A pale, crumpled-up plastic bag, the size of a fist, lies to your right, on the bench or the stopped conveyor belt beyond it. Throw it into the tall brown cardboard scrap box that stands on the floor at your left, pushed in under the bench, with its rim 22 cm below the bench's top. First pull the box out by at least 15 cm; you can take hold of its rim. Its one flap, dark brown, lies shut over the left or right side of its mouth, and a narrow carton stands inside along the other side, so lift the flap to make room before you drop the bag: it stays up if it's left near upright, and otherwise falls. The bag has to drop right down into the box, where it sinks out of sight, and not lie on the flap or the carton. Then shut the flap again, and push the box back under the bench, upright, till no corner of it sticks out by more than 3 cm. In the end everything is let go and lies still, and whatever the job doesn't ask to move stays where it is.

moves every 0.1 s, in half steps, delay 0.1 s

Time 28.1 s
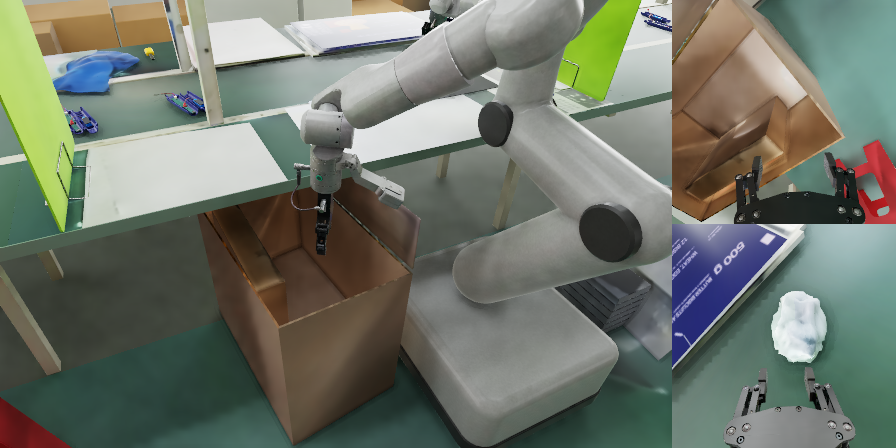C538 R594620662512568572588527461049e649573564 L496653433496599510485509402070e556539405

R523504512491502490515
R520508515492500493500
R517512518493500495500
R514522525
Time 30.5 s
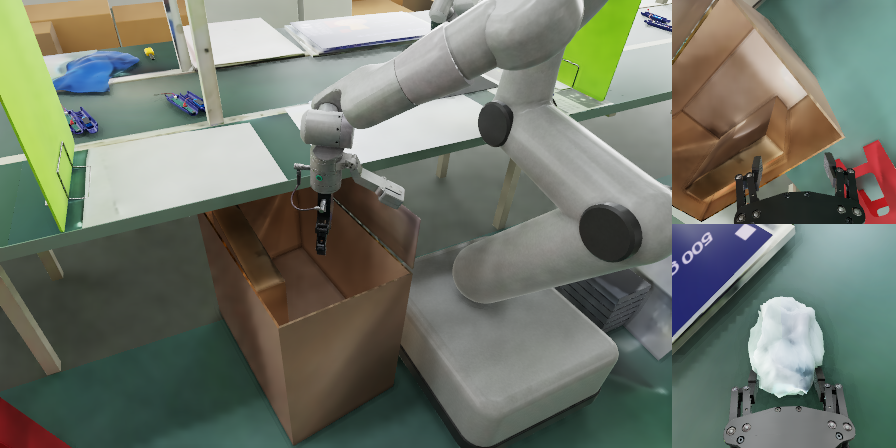C538 R602633676518572567589517458062e638562572 L496653433496599510485509402070e556539405

R500500500500500500504
R497484490
R495470481
R493458469
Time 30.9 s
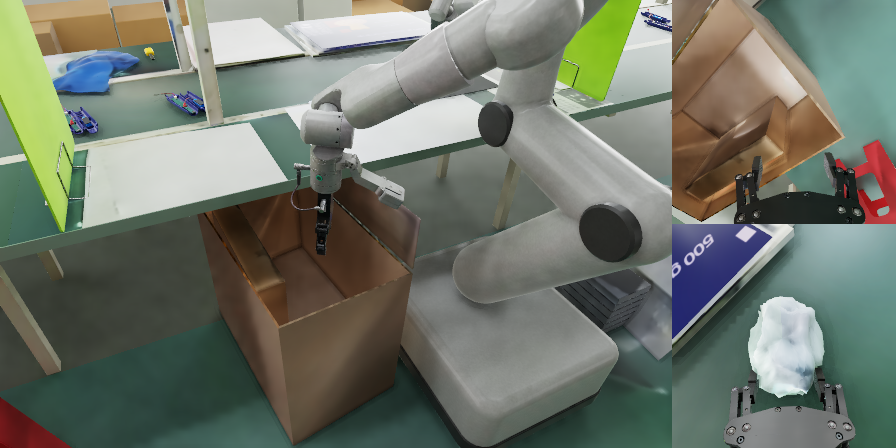C538 R601631675518572567589517458062e640563571 L496653433496599510485509402070e556539405

R494450461
R495458470
R495472481
R500488489
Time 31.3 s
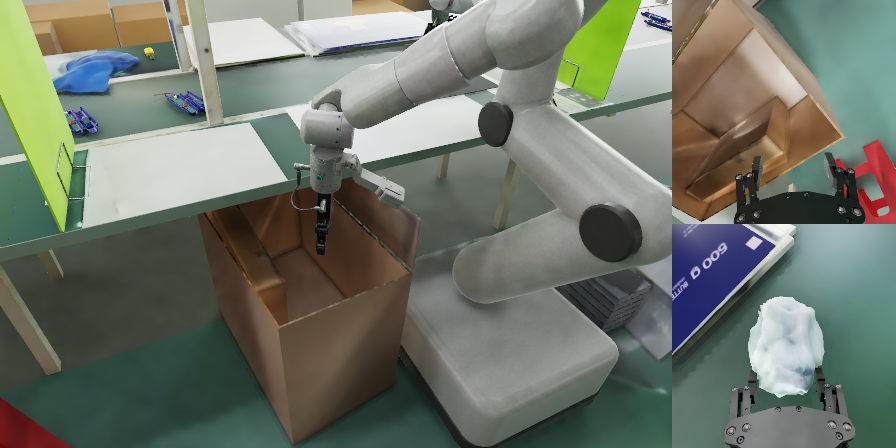C538 R599622668518572567589517458062e646567570 L496653433496599510485509402070e556539405

R502498496
R504502500
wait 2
R498500495500496500500
R491498490501492498500
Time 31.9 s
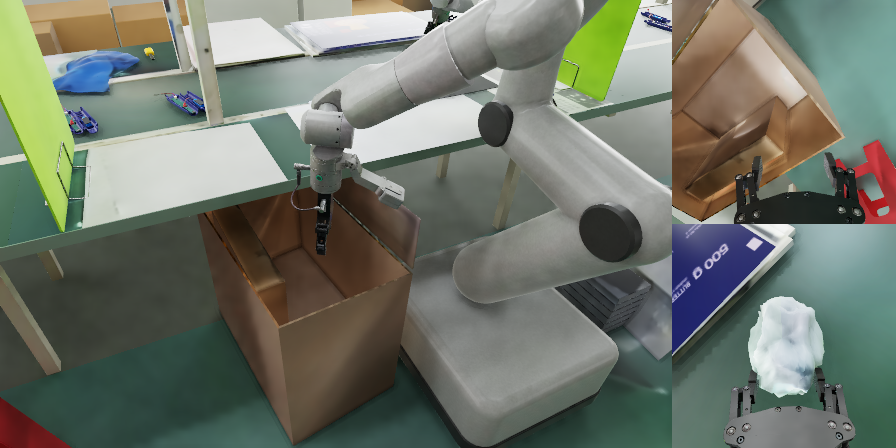C538 R599620667517572567589517459062e648568569 L496653433496599510485509402070e556539405

R480496479500486494500
R471494471501480492500
R459490462502472490500
R456488454503468488500
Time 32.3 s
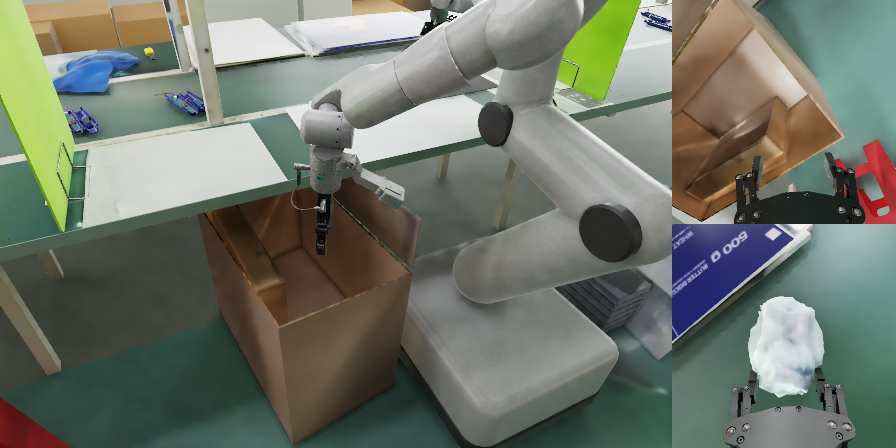C538 R594619663512571569594514470062e650570568 L496653433496599510485509402070e556539405

R451486450503466486500
R451488450503466486500
R468492467503478493500
R470492468503478493500e503512486
